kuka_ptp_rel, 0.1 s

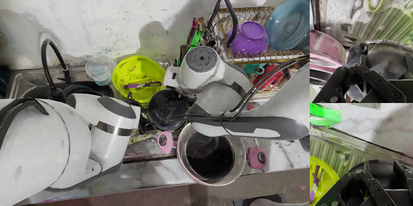R joints 39 4 -9 -140 -23 148 -61, 451 -160 133, 19 -15 -97, -94 -33 -13, 45. L joints -60 13 17 -137 -106 155 122, 401 -10 107, 17 -63 -76, 94 34 -7, 66. Camera 117 53 809, 44 -11 -89, -13 -99 6

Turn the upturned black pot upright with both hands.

R: PTP_REL {A1 -0.02, A2 -0.62, A3 0.03, A4 -0.29, A5 -2.79, A6 1.96, A7 3.02}
R: GRIP(44.3)
L: PTP_REL {A1 -0.16, A2 -1.04, A3 0.09, A4 -0.22, A5 -0.74, A6 1.77, A7 2.27}
L: GRIP(66.0)
